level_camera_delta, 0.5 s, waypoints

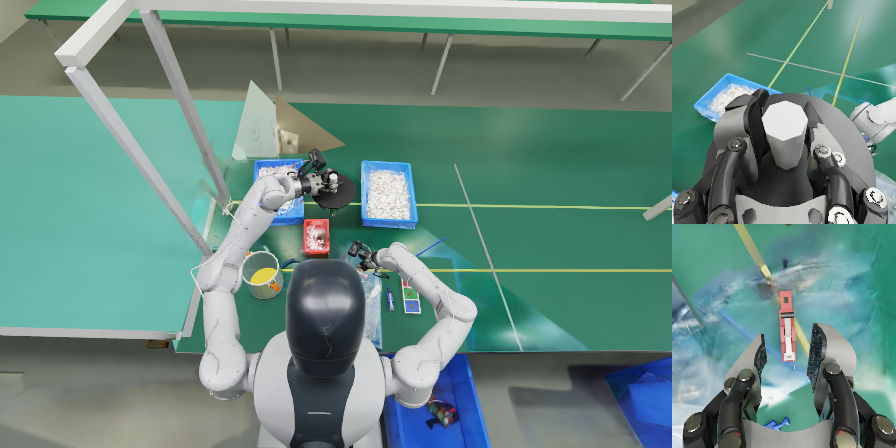R 142 1276 626, -50 81 30, 47 -3 88, 37. L 27 814 716, 89 21 40, 41 0 -91, 27. Camera 1408, 2 84 55, 100 -2 0

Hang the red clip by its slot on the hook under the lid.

R511580498486496482501 L500500500500500500473
